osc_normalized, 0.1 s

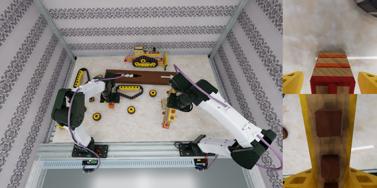R 189 -159 202, 20 16 -97, -21 -96 -21, 31. L 306 212 27, 4 2 -100, -4 -100 -2, 65. Camera -102 2 848, 49 1 -87, -1 -100 -1

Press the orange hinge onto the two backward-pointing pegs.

[0.000, 0.000, 0.000, 0.000, 0.000, 0.000, 1.00, -0.002, 0.001, 0.000, 0.000, 0.000, 0.000, -0.39]
